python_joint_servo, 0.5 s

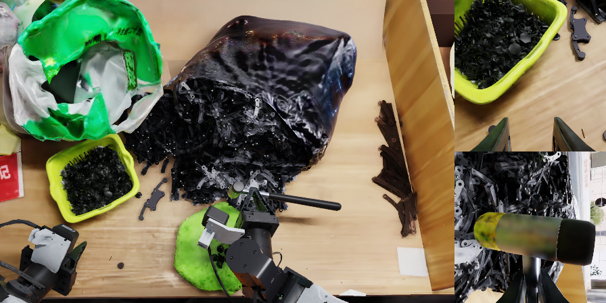R joints 53 79 25 32 51 -62, 303 -36 142, 97 -1 -23, 23 -18 96, 11. L joints 56 70 33 -36 51 77, 227 322 87, 74 -29 -60, -43 -89 -10, 32. Camera 42 30 890, 43 -2 -90, -2 -100 1
right.servo_j([0.926, 1.387, 0.439, 0.562, 0.895, -1.085])
right.gripper.move(0.011)
left.servo_j([0.978, 1.224, 0.569, -0.632, 0.892, 1.344])
left.gripper.move(0.032)

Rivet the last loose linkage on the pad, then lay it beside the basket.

right.gripper.move(0.000)
left.servo_j([0.408, 1.189, 0.336, -0.007, 0.689, 0.624])
left.gripper.move(0.033)
